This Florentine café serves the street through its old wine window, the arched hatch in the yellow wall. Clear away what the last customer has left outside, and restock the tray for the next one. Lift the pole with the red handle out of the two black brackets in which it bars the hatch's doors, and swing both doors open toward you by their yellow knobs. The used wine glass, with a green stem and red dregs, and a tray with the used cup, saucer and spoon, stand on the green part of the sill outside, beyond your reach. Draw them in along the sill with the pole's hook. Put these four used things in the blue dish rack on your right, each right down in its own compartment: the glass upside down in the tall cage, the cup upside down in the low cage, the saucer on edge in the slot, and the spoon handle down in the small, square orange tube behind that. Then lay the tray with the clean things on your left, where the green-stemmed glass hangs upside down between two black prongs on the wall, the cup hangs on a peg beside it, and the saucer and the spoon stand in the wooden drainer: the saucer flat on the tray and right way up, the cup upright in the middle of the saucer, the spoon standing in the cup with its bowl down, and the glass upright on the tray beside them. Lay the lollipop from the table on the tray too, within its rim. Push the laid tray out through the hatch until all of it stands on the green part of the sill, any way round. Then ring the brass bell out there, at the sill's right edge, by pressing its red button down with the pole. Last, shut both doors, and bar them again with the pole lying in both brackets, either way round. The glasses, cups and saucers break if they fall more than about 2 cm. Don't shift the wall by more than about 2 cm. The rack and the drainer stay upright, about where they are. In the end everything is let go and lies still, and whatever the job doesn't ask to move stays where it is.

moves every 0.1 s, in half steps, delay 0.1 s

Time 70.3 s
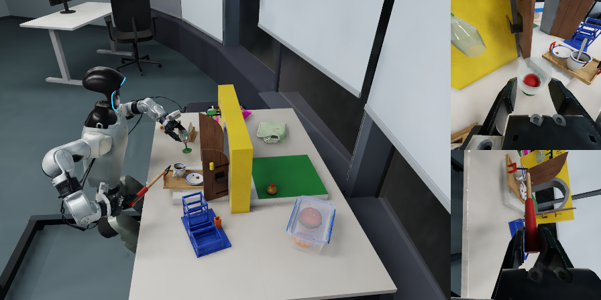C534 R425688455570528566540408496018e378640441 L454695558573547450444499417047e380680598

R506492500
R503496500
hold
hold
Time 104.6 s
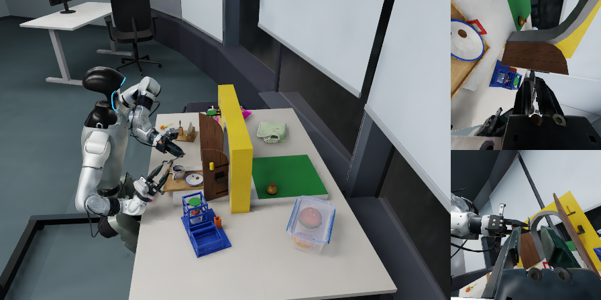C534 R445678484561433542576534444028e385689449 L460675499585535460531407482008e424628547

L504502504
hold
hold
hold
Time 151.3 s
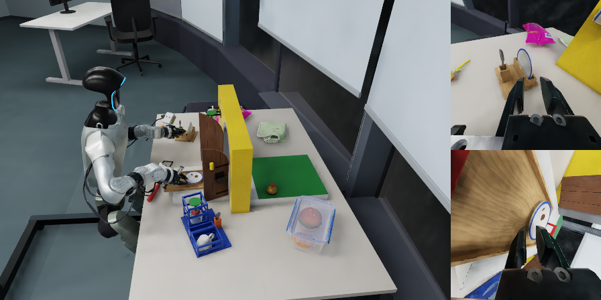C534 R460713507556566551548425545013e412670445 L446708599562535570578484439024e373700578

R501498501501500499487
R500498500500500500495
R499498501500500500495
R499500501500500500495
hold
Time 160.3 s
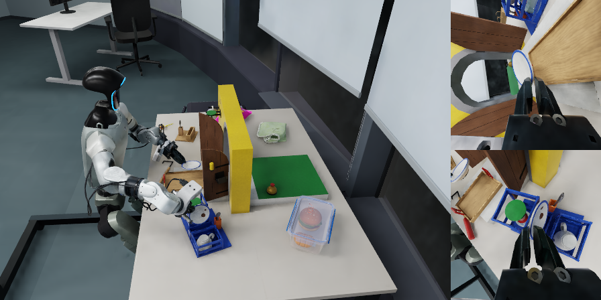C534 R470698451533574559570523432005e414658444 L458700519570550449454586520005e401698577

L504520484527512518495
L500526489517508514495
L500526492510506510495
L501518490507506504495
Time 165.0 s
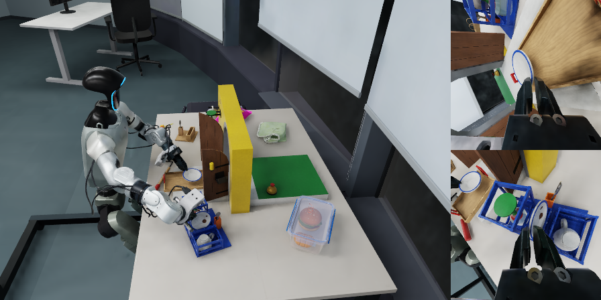C534 R471704449532572561567528432005e420662449 L459707516560566455447575539005e409695574

R500514500
R500516500
R500516500
R499516501
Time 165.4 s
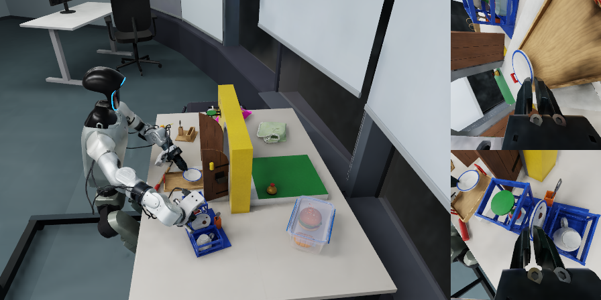C534 R471705448533571562567528432005e421663450 L459707516560566455447575539005e409695574

R499514504
R499512504
R499512504
R500500500500500500495
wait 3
R501502499
R503500497497500500496
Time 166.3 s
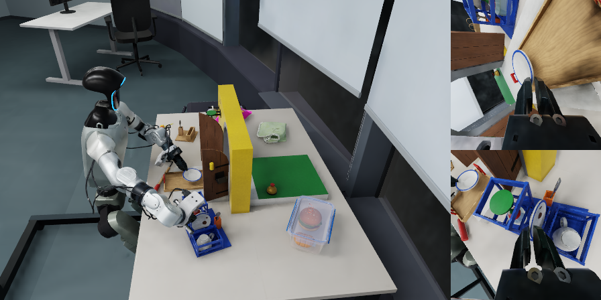C534 R471705448533571562567528431005e421663450 L459707516560566455447575539005e409695574

R501500496496500499496
R500500497494498497496
R500502497
R499506499
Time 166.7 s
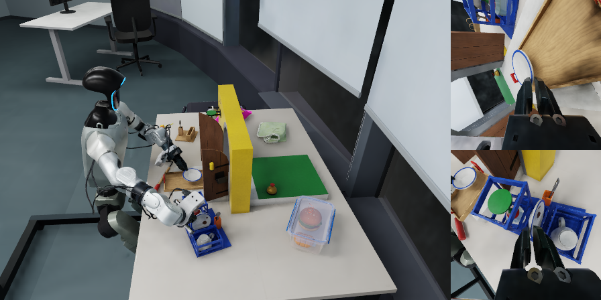C534 R472705448533573560568525431005e421663450 L459707516560566455447575539005e409695574

R500510500497500500496
R500512500
R500514500
R500516500497502500496
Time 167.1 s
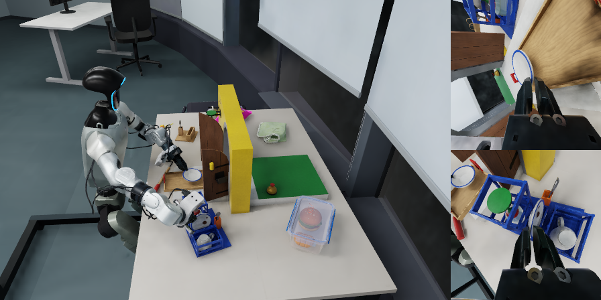C534 R472705447534573559568524431005e420663449 L459707516560566455447575539005e409695574

R500516503e491504494
R500500500500500500496
hold
hold
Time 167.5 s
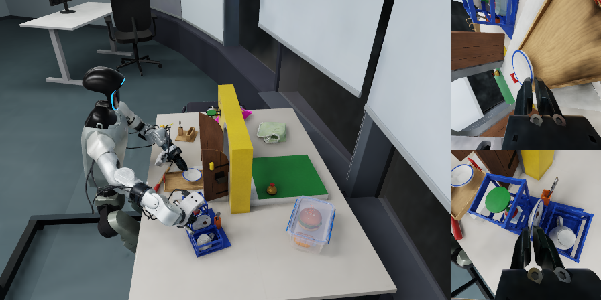C534 R472706447534573559568523431004e420663449 L459707516560566455447575539005e409695574

hold
hold
R501500499503504497496
R501500496507508493496
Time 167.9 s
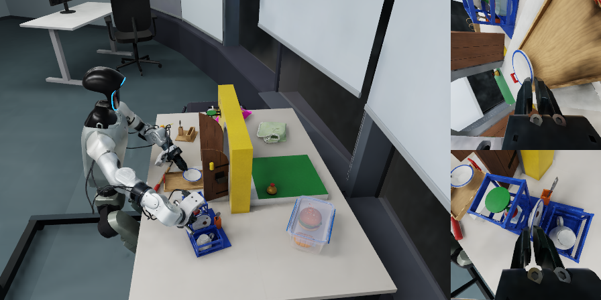C534 R472706447535573559568523431004e419663449 L459707516560566455447575539005e409695574

R500498494511512491496
R503496494513512490496
R506494497510508490496
R507496499507504493496
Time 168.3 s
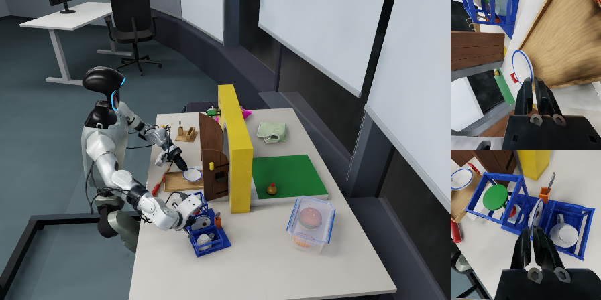C534 R471707446540569560565525428004e418664448 L459707516560566455447575539005e409695574

R506500500504502496496
R504504499
R501506499
R501508499
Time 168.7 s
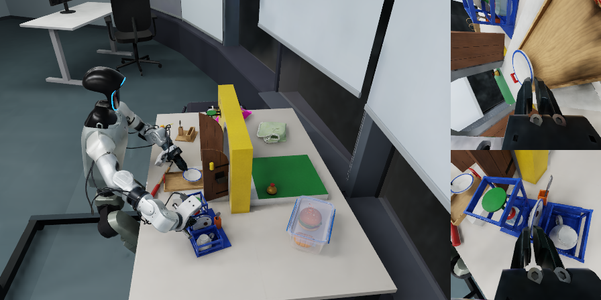C534 R472707446542567561565525428004e418665448 L459707516560566455447575539005e409695574

R499506499
R499504499
hold
hold
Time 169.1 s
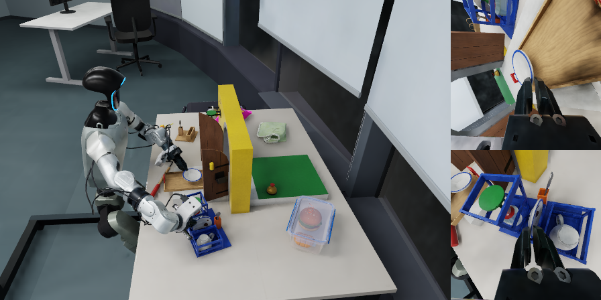C534 R472708446542567561565525428004e419666449 L459707516560566455447575539005e409695574

hold
R500498497500502500514 L503508503
R500498497500502500510 L507516507499500496495
R500498500500500500507 L507522507
L507524510500500494495
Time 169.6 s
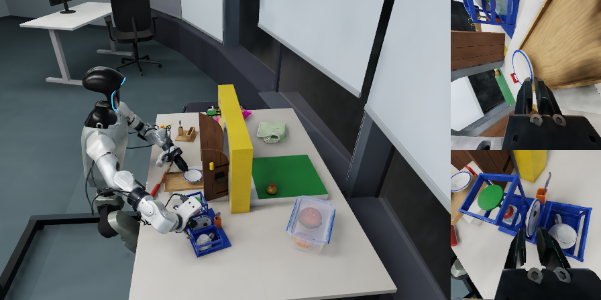C534 R472708446542568560565524428014e419666448 L460709517561565454448576539005e408695575

L504518504
L501518504
R494494494 L500512500
R490486487 L497508500
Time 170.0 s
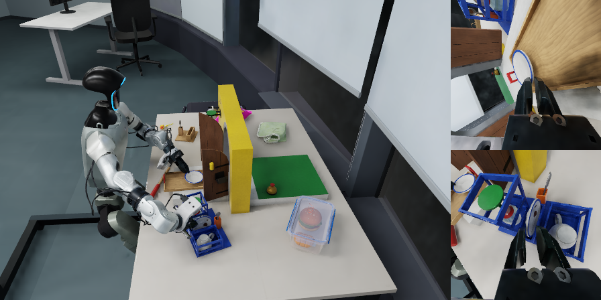C534 R472708446542568560565524428014e418665448 L460711517562563454450578538005e407695576

R486470480 L497504500500500500514
R484456473 L497502500499500501508
R484444476 L497502500500500503505
R484448479 L497504500
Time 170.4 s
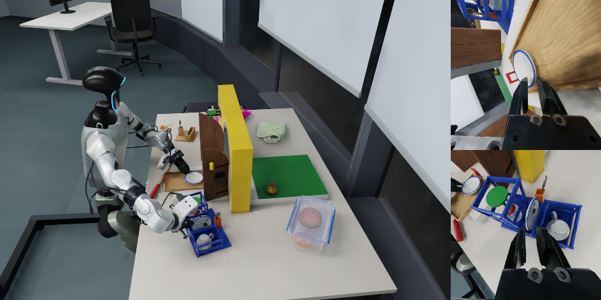C534 R469701442543567561565524428014e417663447 L460712517562563454450578538013e407696576

R486464483 L499504501
R491484492 L494498506
R494498494 L490494507
R497500497 L486486509
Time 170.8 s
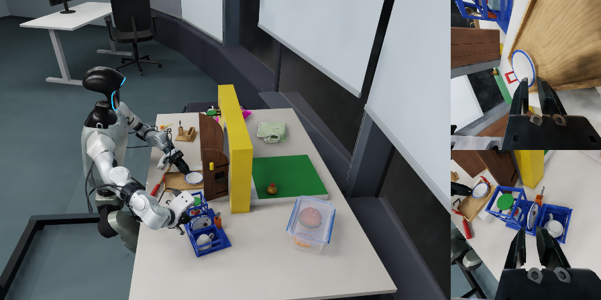C534 R468696440543566561565524428014e417660446 L459712517562564454449577539013e406696576

L486482509
L490480510
R499502496 L494478506
R499502496 L497480506
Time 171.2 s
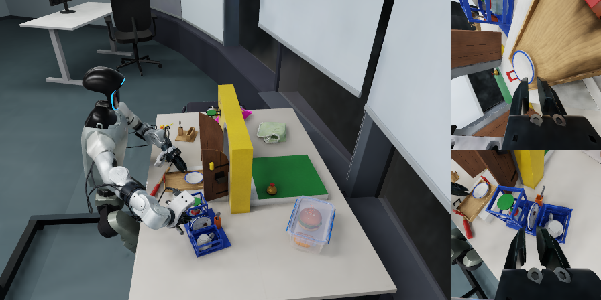C534 R468696440542567561565525428014e417660446 L457709519561564453449577539013e406695577

L499478504
L500478506
L500478506
L500484506
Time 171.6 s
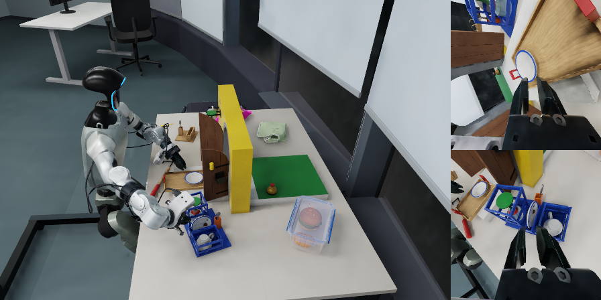C534 R468696440543567560565524428014e417660446 L456706519560564453448576539013e406695577

L501490504
L504494504
L504494504
L504496504
